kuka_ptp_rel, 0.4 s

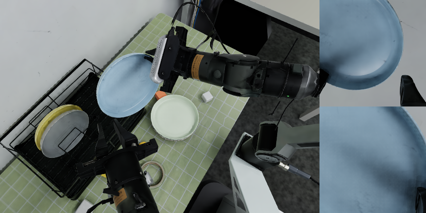R joints 15 64 -46 -53 17 22, 364 -265 374, 90 -1 -45, 25 -83 51, 4. L joints -60 92 -65 -82 -29 -97, 328 -69 381, 83 -50 -27, 55 80 23, 23. Camera 179 -13 773, 21 -35 -91, -84 -55 2

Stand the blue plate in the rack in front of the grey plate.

R: PTP_REL {A1 -0.65, A2 -0.58, A3 0.62, A4 -2.48, A5 -1.66, A6 0.98}
R: GRIP(0.0)
L: PTP_REL {A1 0.03, A2 0.05, A3 0.09, A4 0.32, A5 -0.01, A6 -0.23}
L: GRIP(22.6)
